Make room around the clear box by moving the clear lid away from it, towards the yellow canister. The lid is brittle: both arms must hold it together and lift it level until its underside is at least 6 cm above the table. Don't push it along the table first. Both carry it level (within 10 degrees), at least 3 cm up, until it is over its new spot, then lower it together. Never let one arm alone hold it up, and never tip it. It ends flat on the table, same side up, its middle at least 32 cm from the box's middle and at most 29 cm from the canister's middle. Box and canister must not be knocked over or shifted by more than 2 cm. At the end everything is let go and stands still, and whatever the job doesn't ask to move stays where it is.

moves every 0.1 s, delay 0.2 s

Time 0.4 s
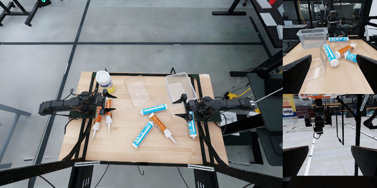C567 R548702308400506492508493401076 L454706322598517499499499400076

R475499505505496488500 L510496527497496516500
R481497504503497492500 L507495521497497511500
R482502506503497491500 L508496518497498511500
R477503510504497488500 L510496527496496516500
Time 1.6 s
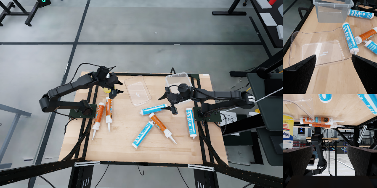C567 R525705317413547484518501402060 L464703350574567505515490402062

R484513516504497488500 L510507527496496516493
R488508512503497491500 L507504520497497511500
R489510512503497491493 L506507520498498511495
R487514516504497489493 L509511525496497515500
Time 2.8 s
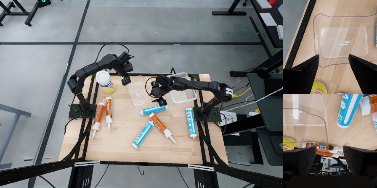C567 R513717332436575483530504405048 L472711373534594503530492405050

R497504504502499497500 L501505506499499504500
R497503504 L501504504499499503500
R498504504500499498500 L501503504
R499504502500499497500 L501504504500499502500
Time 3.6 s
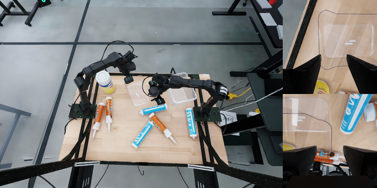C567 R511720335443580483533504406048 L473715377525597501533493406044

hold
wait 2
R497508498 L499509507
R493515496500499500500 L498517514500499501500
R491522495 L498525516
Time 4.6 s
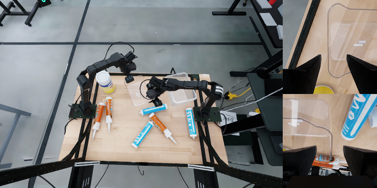C567 R508728333444581484534505406048 L473725383523597501535493407044

R495513498 L501518504500499500500
R497510499 L501514503
R497508498500500500481 L501512502500500500485
R497507498499500500481 L501510500500500500485
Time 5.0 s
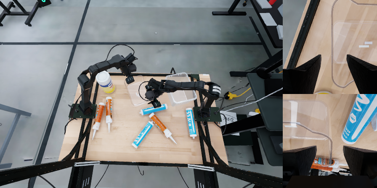C567 R506732333444581483534504406048 L473731384524597501535493407044

R498506499500500500488 L501508500500500500491
R499505500 L501506500
R499504500 L500506501
R498504499 L500506501
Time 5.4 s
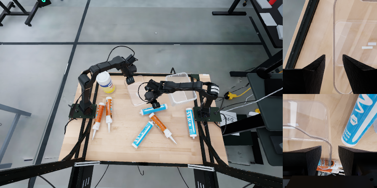C567 R505735332444581483535504406030 L473734385524597501535493407029

R498504499 L501505500
R499504499 L501504500
R499502500500500500471 L500504500500500501470
R500501500500500500471 L499502500500500500470
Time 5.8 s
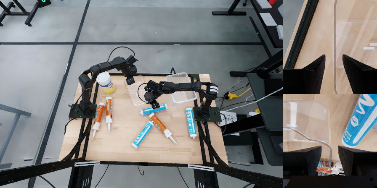C567 R504736332444581483535505406030 L474736385524597501535493407029

R500500499500500500483 L499501500500500500483
hold
hold
hold
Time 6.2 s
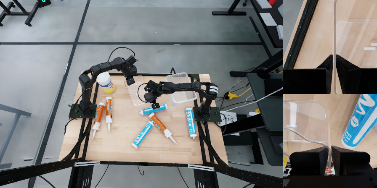C567 R504736332444581483535504406005 L474737385524597501535493406005

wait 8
R500494501 L501494500
R500489500 L501488500
R500479500 L501478501
R500472500 L500472501
R500468501 L500469500
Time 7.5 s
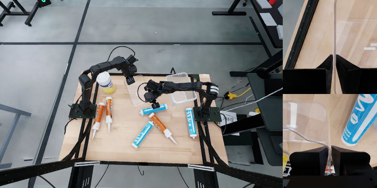C567 R504734332444581483535504406005 L473734385523597501535493407005

R499469500 L500469500
R499471500 L501472500
R499474500 L501475501
R500486500 L501486501
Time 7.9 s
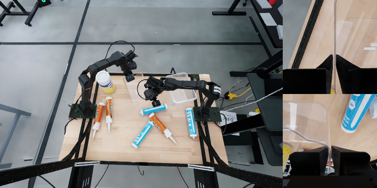C567 R504722332444581483535504406005 L473723385523597501535493407005

R500495500 L501495501
hold
hold
hold
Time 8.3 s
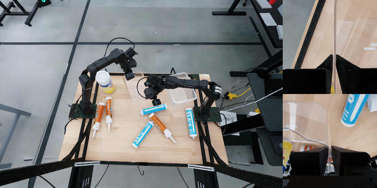C567 R504717332444581483535504406005 L474718385523597501535493406005

hold
R492500498 L493499498
R484500496 L485499496
R476503494 L476504494
R473508494 L473508493
R480518495 L480518495
R489525497 L489524497
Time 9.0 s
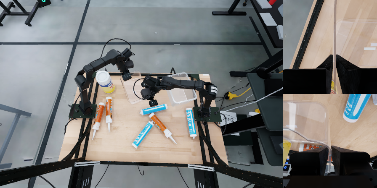C567 R499718331444581483535505406005 L468718384523597501535493407005

R496527499 L496527499
R499524500 L499523500
R500520500 L500518500
R500514500 L500513500
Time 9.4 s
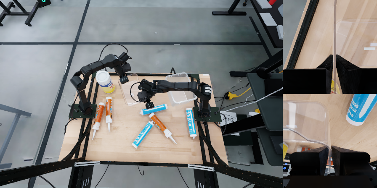C567 R493727329444581483535505406005 L462728383523597501535493407005

R501512500 L500510500
R500510500 L500510500
R500510501 L500509500
R501508500 L500507500
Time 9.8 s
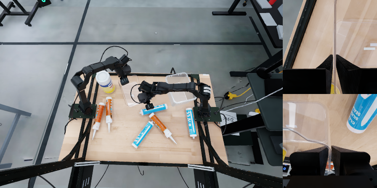C567 R493733329444581483535505406005 L462733383523597501535493406005

R501506500 L499506499
R500504500 L500504500
R500505500 L500504500
R500505500 L499505499
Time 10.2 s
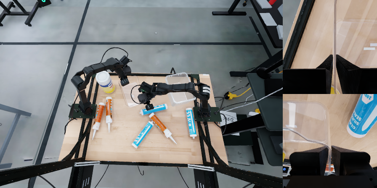C567 R493735329444581483535505406005 L462735383524597502535493407005

R500506500 L499506500
R500504500 L499504499
R501503500 L499502499
R501503500
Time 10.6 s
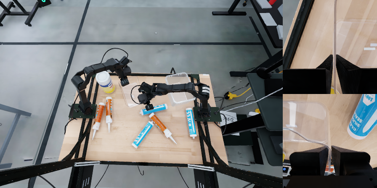C567 R493736329443581483535505406005 L462737383524597502535493407005

R501503500
R502503500
R501503500
R501503500
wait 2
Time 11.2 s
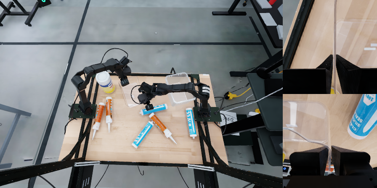C567 R493736329443581483535505406005 L462737383524597502535493407005

R501501500500500500527 L500500500500500500527
R501501500500500500527 L500500500500500500527
R500501499500500500520 L500500500500500500520
R499498500
R499498500
R499498501
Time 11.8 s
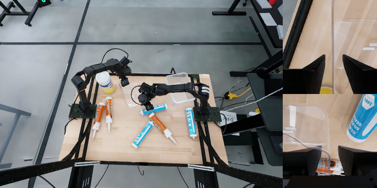C567 R493738329444581483535504406030 L463737382524597501534493406030

R499498500
R503489501 L498491499
R507481503 L497481499
R511469505 L495469499
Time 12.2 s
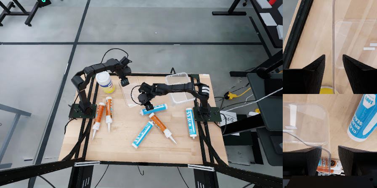C567 R493737330444581483535505406030 L462737382524597501535493406030

R514464505 L493463498
R514465504 L493463498
R512468504 L494466497
R507482502 L497480499
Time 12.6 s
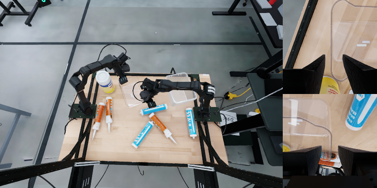C567 R498725331443581484534505406030 L460725382523597501535493407030

R502494501 L499493500
hold
hold
hold
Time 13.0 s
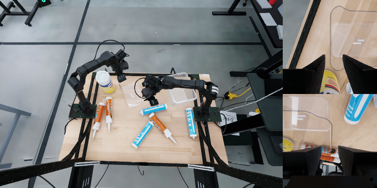C567 R500718332443581484534505406030 L459718381524597501535493407030

hold
hold
hold
hold
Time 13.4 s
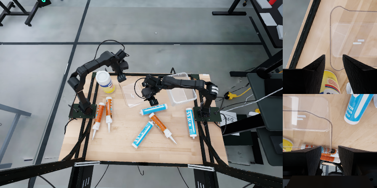C567 R500719332443581483534505406030 L459718381524597501535493407030

hold
hold
hold
hold
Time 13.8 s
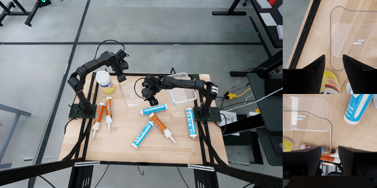C567 R500719332444581483534505406030 L459718381524597501535493407030

hold
hold
hold
hold
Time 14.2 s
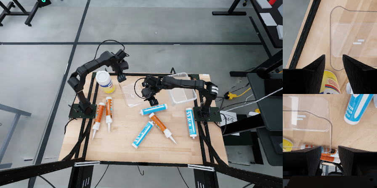C567 R500719332443581483534505406030 L459718381524597501535493407030

done
